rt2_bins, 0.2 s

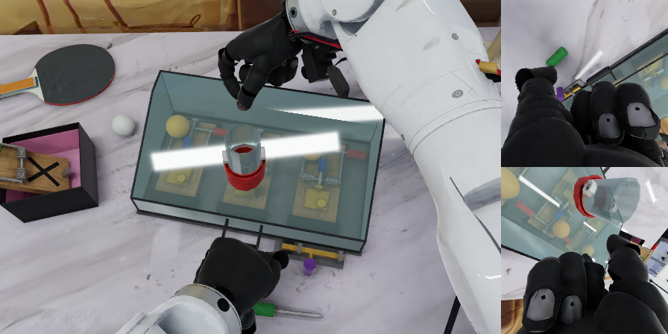R 553 33 176, -61 36 -71, -79 -22 57, 36, tips -60 -108 191, -49 -154 203, -50 -116 104, -25 -109 113, -14 -107 107. L 302 25 98, 0 -13 -99, 98 -17 3, 43, tips -28 109 212, -14 155 213, -23 116 122, -2 109 119, 11 106 111. Camera 158 -5 698, 47 4 -88, 2 -100 -4

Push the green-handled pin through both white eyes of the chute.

0 128 128 128 128 128 128 147 128 128 128 128 128 128 128 128 128 128 128 128 128 128 128 124 128 125 124 132 135 142 128 128 128 128 128 128 128 128 128 128 128 128 128 128 128
